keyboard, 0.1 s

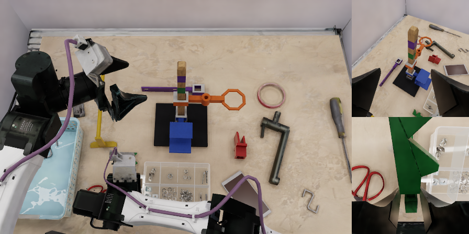R -150 936 165, -1 84 54, 100 1 2, 34. L -105 602 350, 86 17 48, 49 1 -87, 88. Camera 983, -2 92 40, 100 2 0

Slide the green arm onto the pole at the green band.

R> x4
